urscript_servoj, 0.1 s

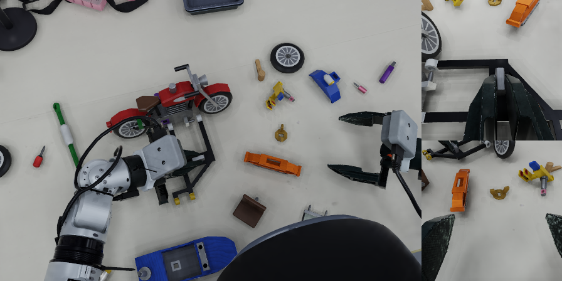R joints 8 -43 -15 6 26 -2 69, 234 -211 57, 53 77 -36, 83 -56 0, 82. L joints -32 33 -28 15 -9 0 -61, 281 20 27, 9 -87 -49, -99 -3 -12, 8. Camera 76 54 684, 33 -10 -94, -28 -96 0
servoj([0.1391, -0.7588, -0.2615, 0.1022, 0.4611, -0.0328, 1.2011]) # right
rq_move(0) # right
servoj([-0.5609, 0.5815, -0.4873, 0.2549, -0.1530, 0.0023, -1.0665]) # left
rq_move(230) # left

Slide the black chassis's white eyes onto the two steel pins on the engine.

servoj([-0.5556, 0.5868, -0.4820, 0.2587, -0.1608, -0.0029, -1.0730]) # left
rq_move(255) # left
